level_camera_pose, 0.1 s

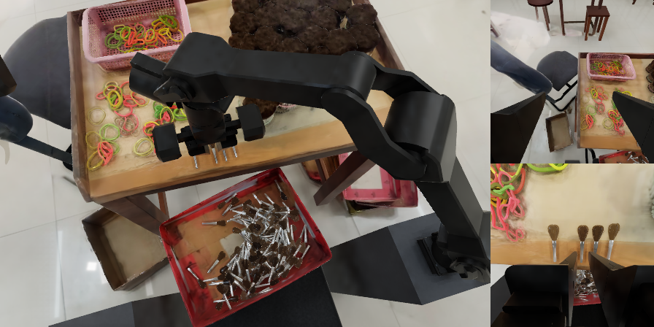R -62 547 237, -1 100 -1, 96 1 26, 15. L -341 288 221, -21 65 73, 96 -1 28, 85. Camera 577, 0 94 35, 100 0 0
R484637309499600499596501526015 L415572305479565573596499528085

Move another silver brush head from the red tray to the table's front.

R485634309499600499600501510020 L415572305479565573596500528086
